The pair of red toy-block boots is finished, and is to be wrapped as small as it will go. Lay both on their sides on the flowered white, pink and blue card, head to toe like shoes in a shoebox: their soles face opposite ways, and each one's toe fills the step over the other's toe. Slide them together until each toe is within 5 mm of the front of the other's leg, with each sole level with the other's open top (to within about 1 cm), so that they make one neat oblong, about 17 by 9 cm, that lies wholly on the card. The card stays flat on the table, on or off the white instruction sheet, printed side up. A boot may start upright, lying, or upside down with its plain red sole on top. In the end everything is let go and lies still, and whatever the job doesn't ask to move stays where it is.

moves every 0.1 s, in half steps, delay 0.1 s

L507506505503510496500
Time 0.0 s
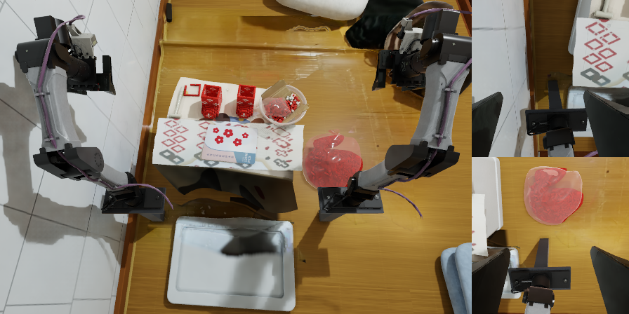C567 R612677382499588547600502498087 L390677382501589545600500499087

L516512511505522493500
L534526523508536489500
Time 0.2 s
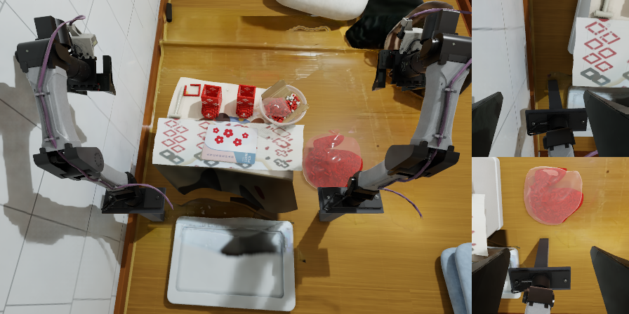C567 R612677382499588547600502498087 L390678383503589545600499496087

L549534530513544486500
L561536532515548485500
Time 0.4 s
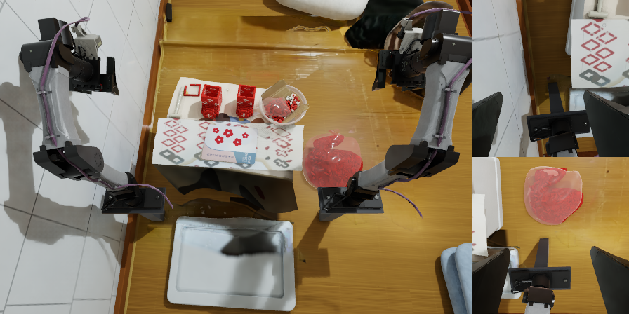C567 R612677382499588547600502498087 L392681385508589546599497489087

L570534530516550483500
L574532530518552481500
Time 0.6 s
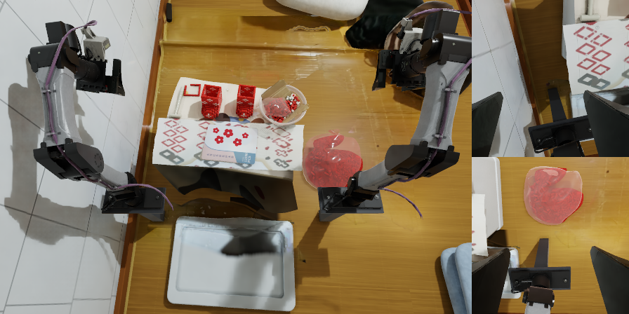C567 R612677382499588547600502498087 L397687389518587547597493476087

L574532530518554481500
L574532528516554481500
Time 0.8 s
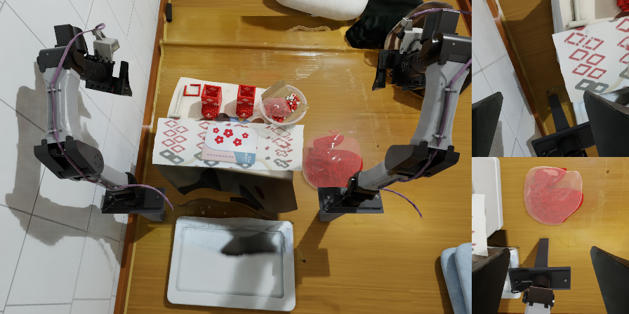C567 R612677382499588547600502498087 L400690392525585547594490467087

L576532531516554481500
L575538535514554480500
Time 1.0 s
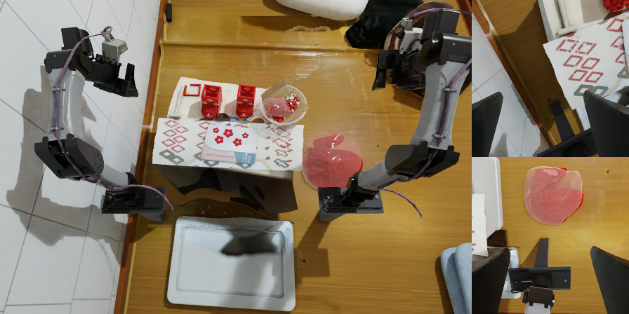C567 R612677382499588547600502498087 L406693395537580547587488453087

L575546535512554480500
L575548535512554480500
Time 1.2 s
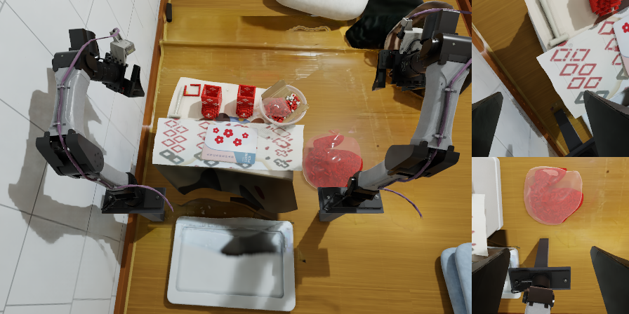C567 R612677382499588547600502498087 L411697399545577544580486442087

L575546533514554480500
L575544533514556480500
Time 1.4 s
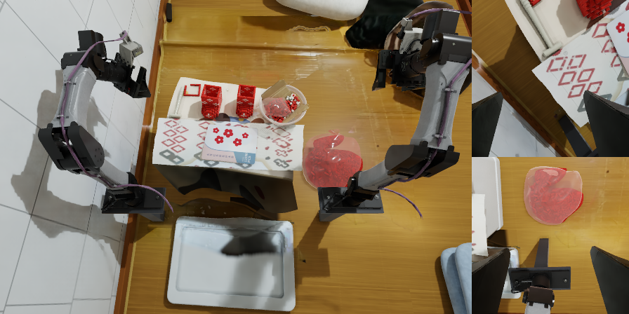C567 R612677382499588547600502498087 L416701402554574540572485432087

L573542532514556478500
L573542534516554479500
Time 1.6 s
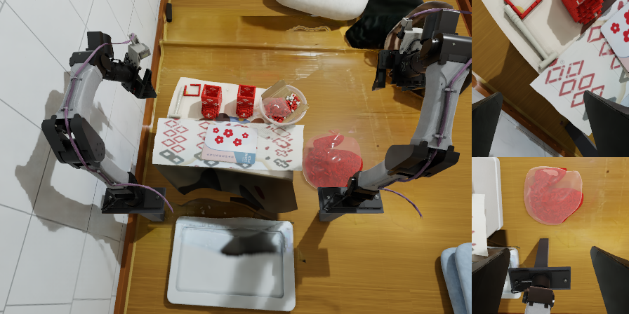C567 R612677382499588547600502498087 L419704404560572535565483425087

L572538536518554479500
L575534535519554477500
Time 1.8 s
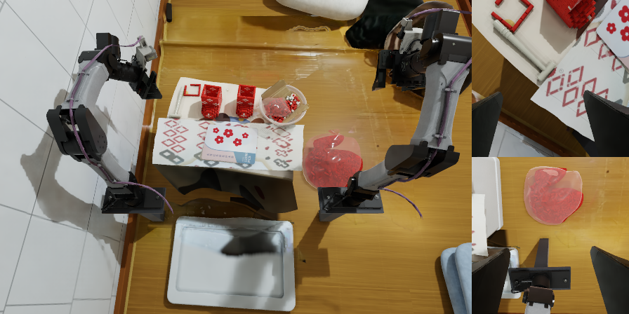C567 R612677382499588547600502498087 L424710407567569529554482418087

L574528541521554477500
L572520548525554476500
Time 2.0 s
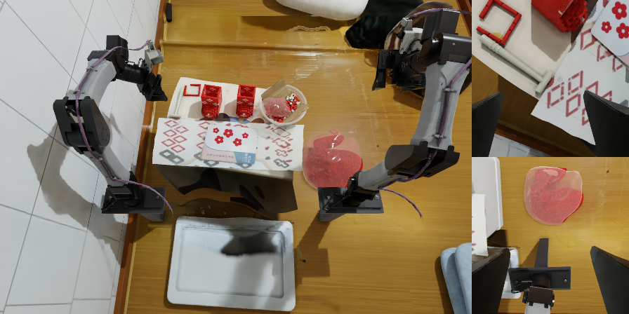C567 R612677382499588547600502498087 L430716410574565518540480410087

L572516548527554475500
L573520546527552475500
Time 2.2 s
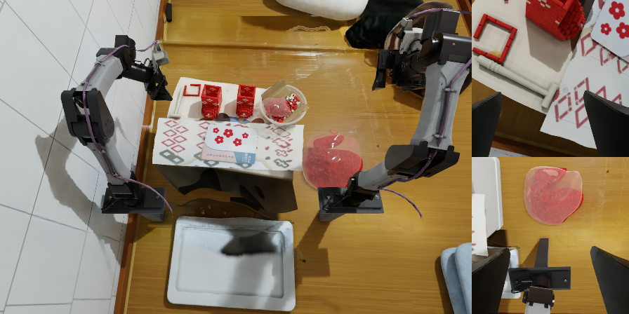C567 R612677382499588547600502498087 L435720413578561511527481406087

L569518542525550474500
L555506533523538478500
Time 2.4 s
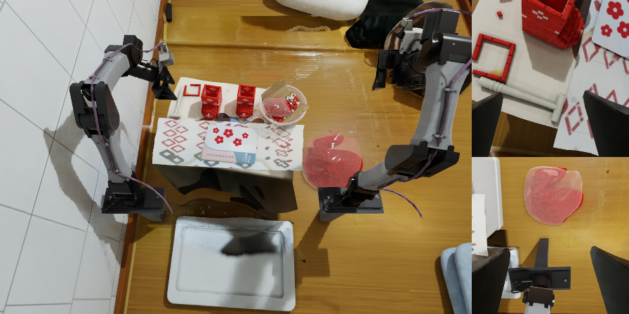C567 R612677382499588547600502498087 L439723415582557502515482403087

L549500530524534480500
L544496525522530482500
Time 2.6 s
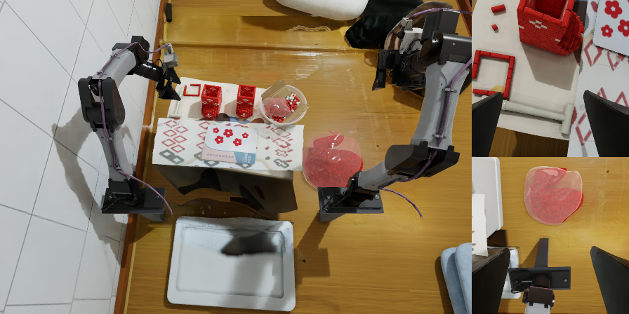C567 R612677382499588547600502498087 L442725417584555497507485401087

L545498523520528481500
L541504520518524483500
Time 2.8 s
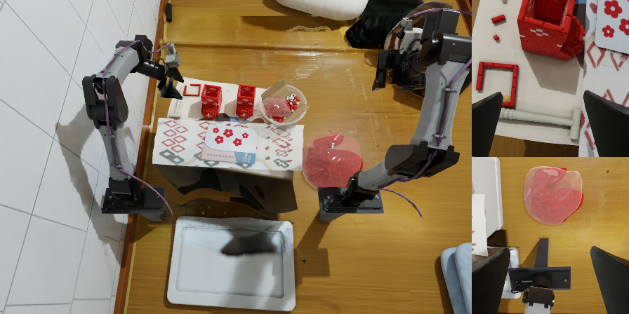C567 R612677382499588547600502498087 L444726419585553493499488401087

L532498516515518485500
L530494512513516486500
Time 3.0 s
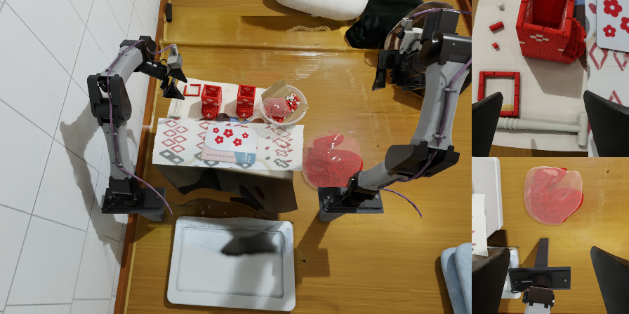C567 R612677382499588547600502498087 L446728419585551490494490401087

L529490508513516486500
L531494508511518486500
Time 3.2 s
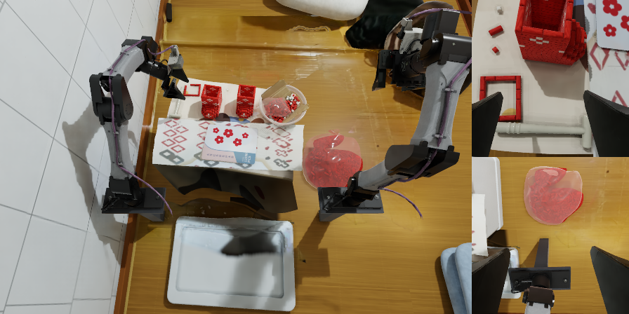C567 R612677382499588547600502498087 L447728419586550488491491401087

L531496506511518486500
L531500508513516484500
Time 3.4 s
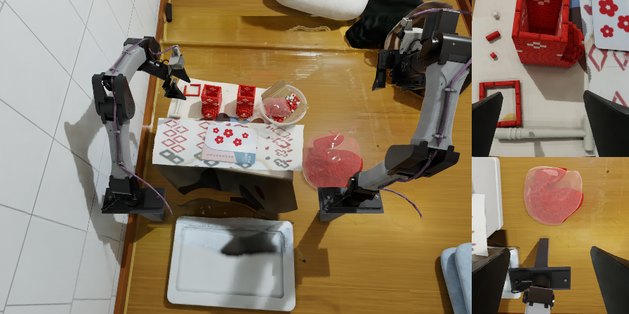C567 R612677382499588547600502498087 L448728419586550485488491401087

L527496507513512486500
L521490508509508487500
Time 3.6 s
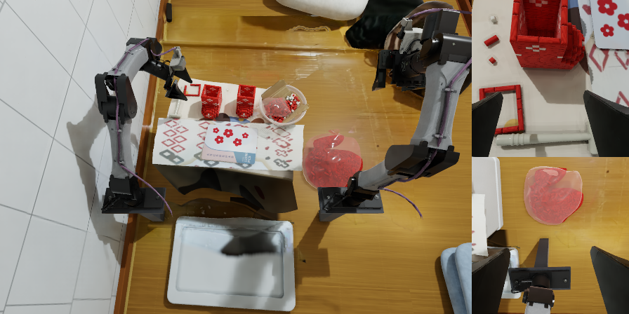C567 R612677382499588547600502498087 L450729419586548483484494402087

L517488507506504491500
L515488509506504491500
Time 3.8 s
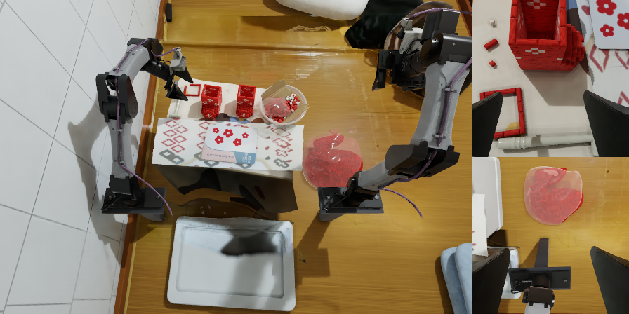C567 R612677382499588547600502498087 L450729419586548482483495402087

L515490507504502491500
L515492507504502491500
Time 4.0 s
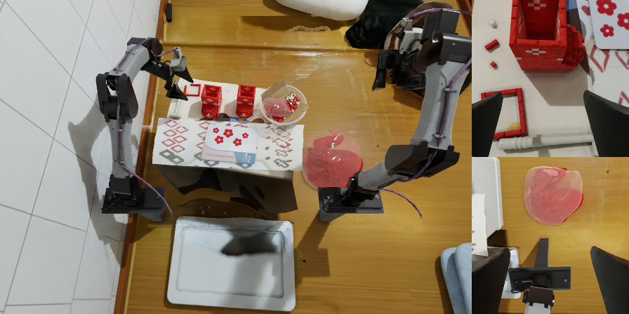C567 R612677382499588547600502498087 L450728419586548482482495402087

L511494504503502493500
L508496502
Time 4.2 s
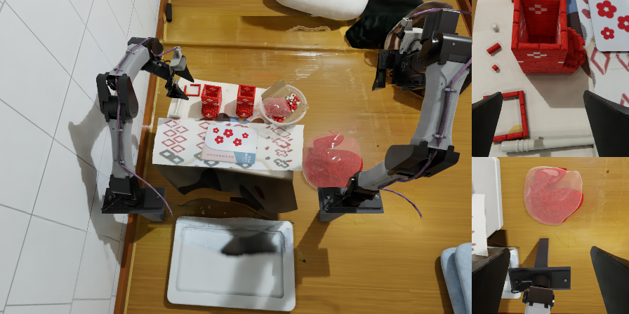C567 R612677382499588547600502498087 L451728420587546482481496402087

L504496503
hold
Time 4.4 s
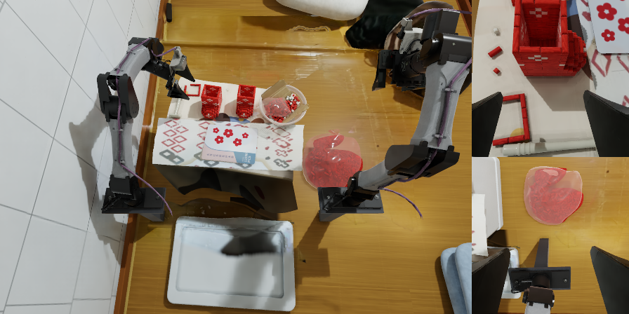C567 R612677382499588547600502498087 L452728420588545482481497402087

hold
hold
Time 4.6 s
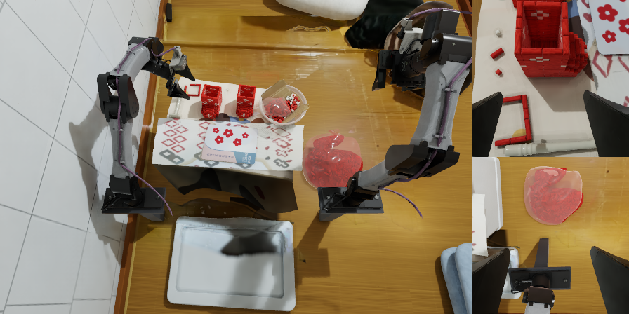C567 R612677382499588547600502498087 L452727420588544482481498402087

hold
L522512494
L541520489502502502500
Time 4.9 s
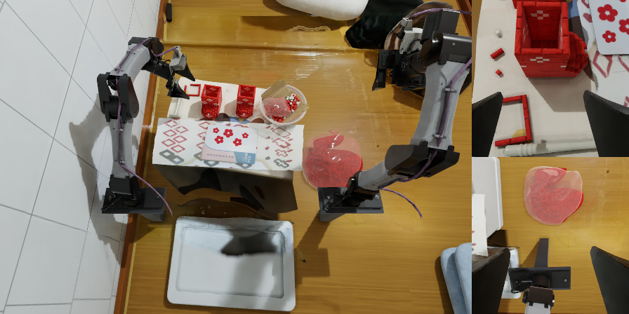C567 R612677382499588547600502498087 L452727421588544483481499402087

L537520477493502503500
L534510472489500504500
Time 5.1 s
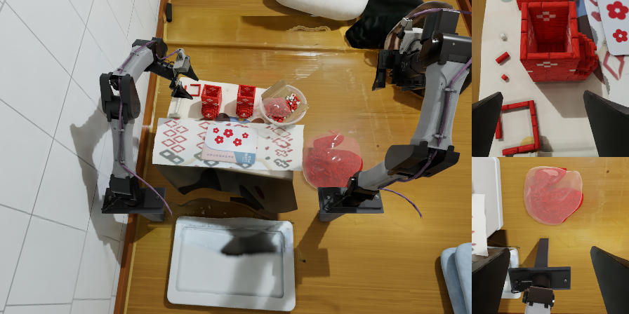C567 R612677382499588547600502498087 L456730421588545482479502402087

L526504483493496503500
L523504484493494503500
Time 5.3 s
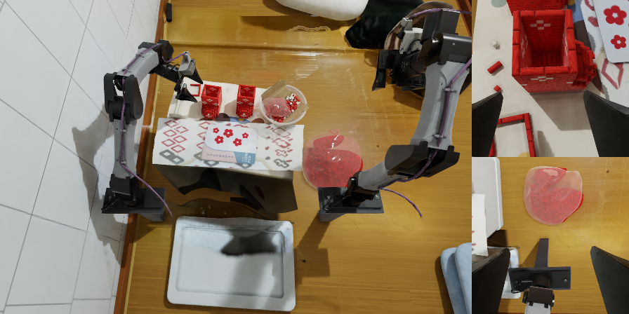C567 R612677382499588547600502498087 L460733420587545481478502402087

L518494479493496503500
L516484481495496503500
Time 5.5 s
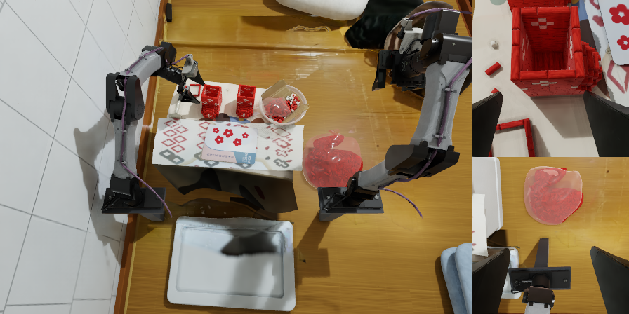C567 R612677382499588547600502498087 L462736419587545480478500402087

L513478486
L510476488
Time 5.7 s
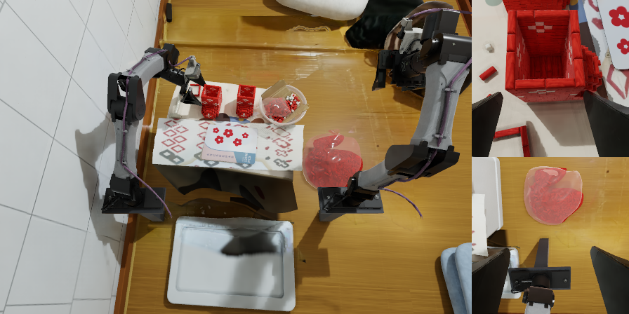C567 R612677382499588547600502498087 L463737419587545480478499402087

L510476490
L506474491
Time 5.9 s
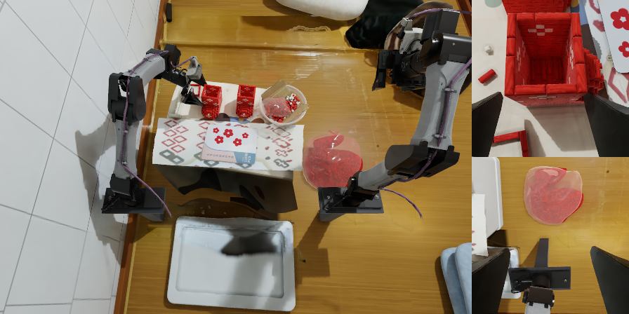C567 R612677382499588547600502498087 L465738418587545480478499402087

L508478491
L509482494
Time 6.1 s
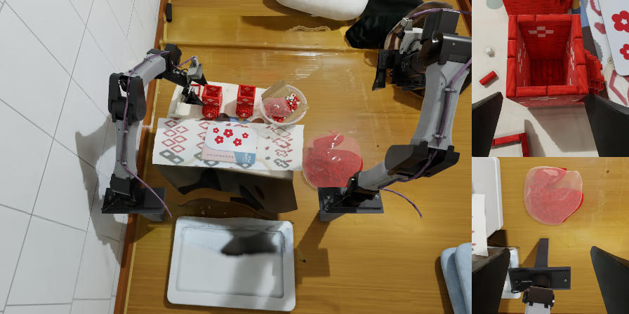C567 R612677382499588547600502498087 L465737419587545481479498402087

L505482493
L502482490
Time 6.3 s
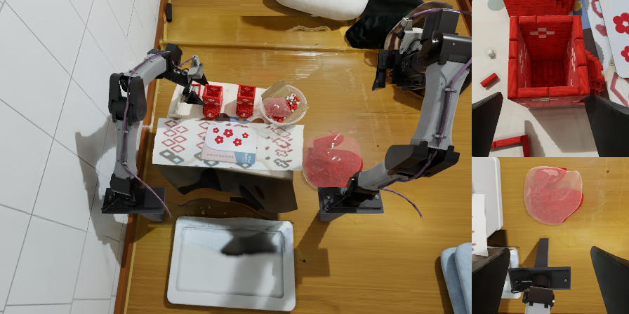C567 R612677382499588547600502498087 L466737419588544481479499402087

L500482492
L500482492
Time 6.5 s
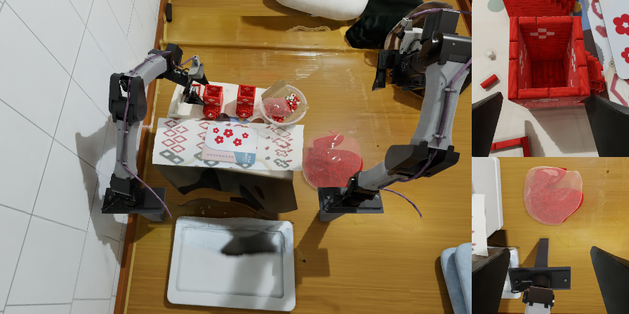C567 R612677382499588547600502498087 L466737419588544481479498402087

L500482492
L498482491
L497482493
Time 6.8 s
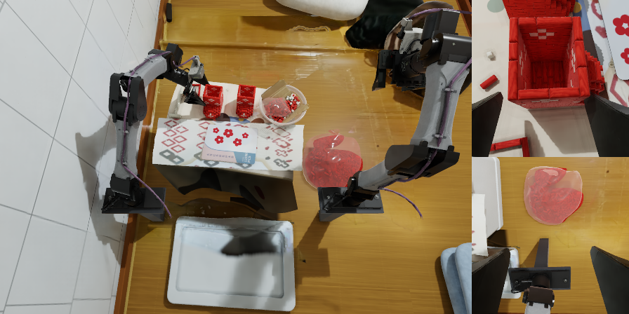C567 R612677382499588547600502498087 L467737418587544480479498402087

L496484497
L496488501
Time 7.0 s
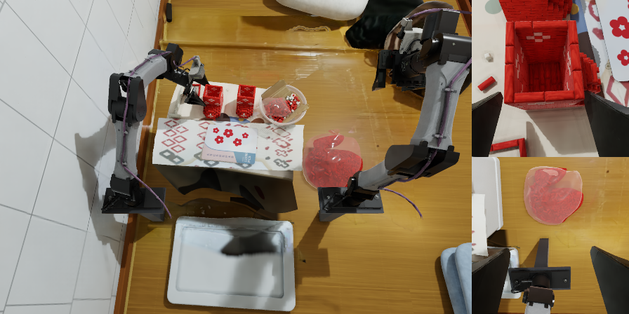C567 R612677382499588547600502498087 L467736418587545481479498402087

L496496501
hold
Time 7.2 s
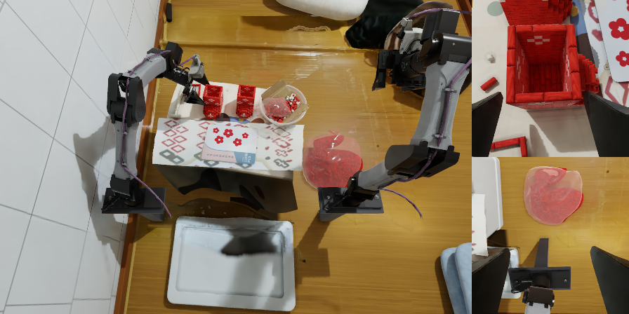C567 R612677382499588547600502498087 L467735418587545481480499402087

L498504502
hold
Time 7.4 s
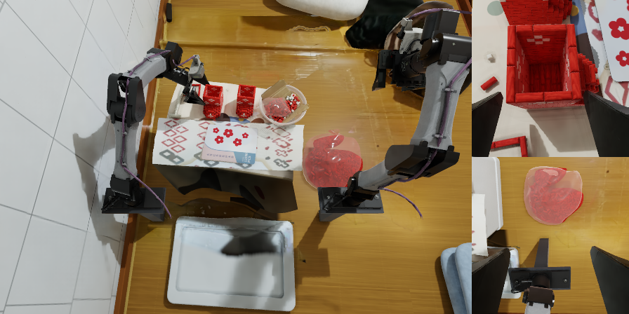C567 R612677382499588547600502498087 L467735418587546481480499402087

hold
L498502500498500500460
L498502500498500500460
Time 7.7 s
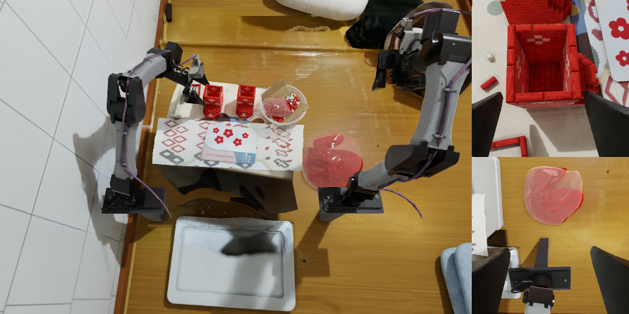C567 R612677382499588547600502498087 L467735418587546481480499402070

L500502500498500500475
L500502500500500500483
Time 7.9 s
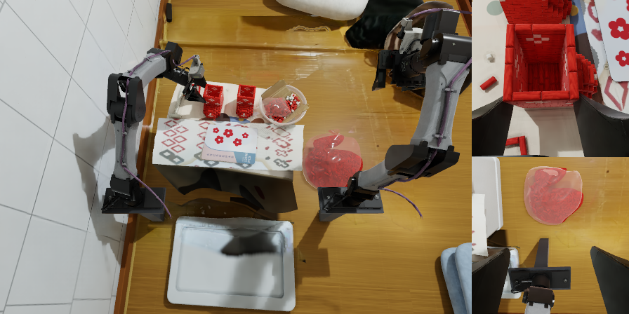C567 R612677382499588547600502498087 L467735417587546481480498402062

L500502500500500500483
L500502500500500500483
